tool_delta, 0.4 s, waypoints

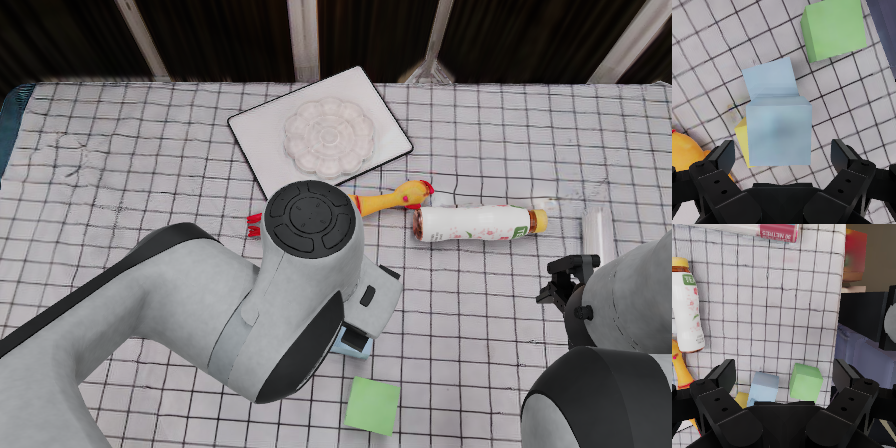R 235 531 74, 0 100 1, 1 1 -100, 85. L -13 674 141, 1 100 0, -47 0 -88, 85. Camera 857, 1 93 36, 100 -1 0

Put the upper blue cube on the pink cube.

L498496503499499499500
